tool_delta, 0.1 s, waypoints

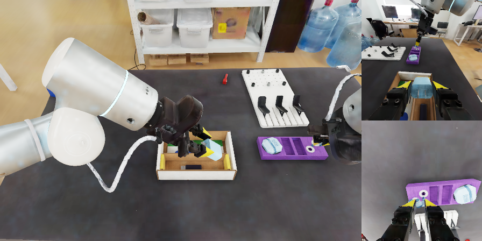R 383 532 395, 3 94 34, -100 0 9, 18. L 60 479 344, 74 68 1, 4 -2 -100, 42. Camera 595, -1 75 67, 100 1 0

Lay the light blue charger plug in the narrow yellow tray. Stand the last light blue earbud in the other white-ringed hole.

R501500501500501500496 L502502509499502502488
